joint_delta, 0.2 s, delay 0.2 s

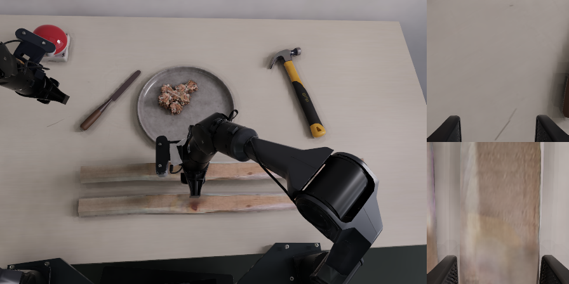R joints 37 111 -66 12 44 -53, 247 -27 47, -1 18 -98, 100 -2 -2, 49. L joints 0 107 -75 -7 46 34, 423 290 133, 33 -7 -94, -47 -88 -10, 44. Camera -8 1 854, 37 -11 -92, -6 -99 9

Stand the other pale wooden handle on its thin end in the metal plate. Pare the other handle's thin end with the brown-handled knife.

R500539520516445481459 L500500500500500500501
